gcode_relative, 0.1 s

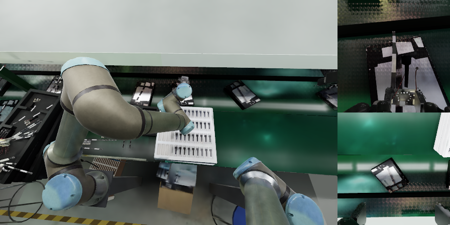R 373 -469 543, 46 0 -89, 0 100 1, 88. L 631 -17 103, 57 1 -82, -8 -99 -6, 33. Camera 80 5 886, 43 7 -90, 7 -100 -4

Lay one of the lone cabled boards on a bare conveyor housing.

T2 G91 G1 X-0.3 Y-1.7 Z-12.3 A-0.1 B4.4 C0.0 S22.8
